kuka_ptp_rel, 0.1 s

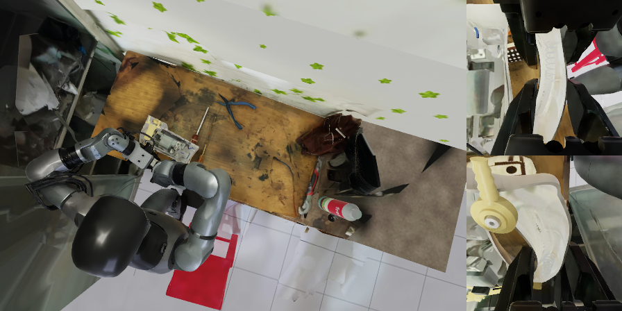R joints -123 -26 99 -18 -56 -38 24, 167 68 91, 5 32 -95, -98 18 1, 28. L joints -54 86 -50 -30 -39 20 -64, 173 95 100, -22 -60 -77, -96 28 6, 28. Camera 229 -167 940, 7 2 -100, 32 -95 0

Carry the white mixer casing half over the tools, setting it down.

R: PTP_REL {A1 -0.40, A2 4.48, A3 -0.01, A4 5.58, A5 -2.34, A6 -0.96, A7 -3.87}
R: GRIP(0.0)
L: PTP_REL {A1 3.52, A2 3.40, A3 -0.32, A4 2.63, A5 -0.86, A6 -5.78, A7 0.65}
L: GRIP(0.0)
